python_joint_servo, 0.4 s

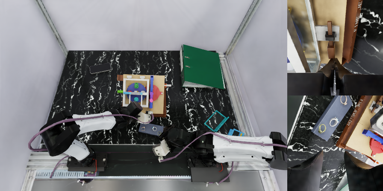R joints 77 48 26 -28 14 -59, 119 -97 104, 39 56 -74, 61 44 66, 40. L joints -54 85 39 -11 -22 48, 258 108 65, 61 -19 -77, -78 3 -62, 1. Camera -178 10 968, 51 1 -86, 0 -100 -1
right.servo_j([1.345, 0.833, 0.448, -0.481, 0.245, -1.024])
right.gripper.move(0.040)
left.servo_j([-0.936, 1.482, 0.677, -0.188, -0.386, 0.845])
left.gripper.move(0.001)

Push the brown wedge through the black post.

right.servo_j([1.124, 0.805, 0.529, -0.588, 0.256, -0.832])
left.servo_j([-0.946, 1.406, 0.650, -0.246, -0.394, 0.835])
left.gripper.move(0.002)
